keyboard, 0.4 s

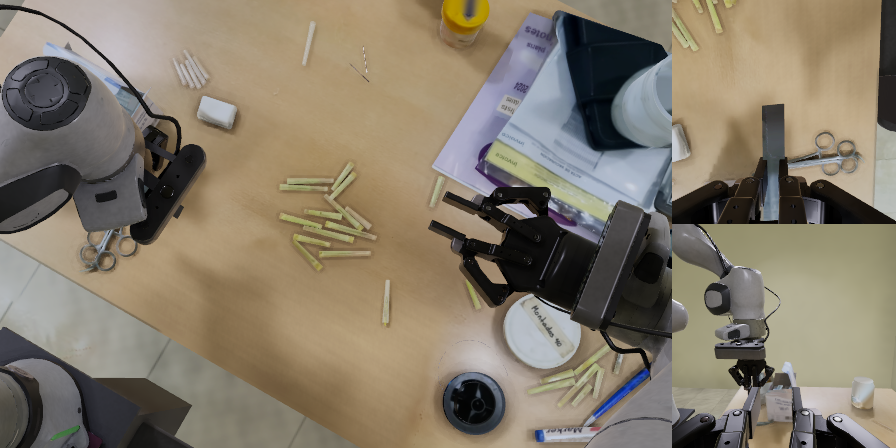R 117 776 168, -90 0 43, 43 0 90, 30. L -248 952 240, -1 100 1, -53 0 -85, 13. Camera 1095, 0 98 20, 100 0 0

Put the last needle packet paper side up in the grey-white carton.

L> a34 r14 w25 q1 x12
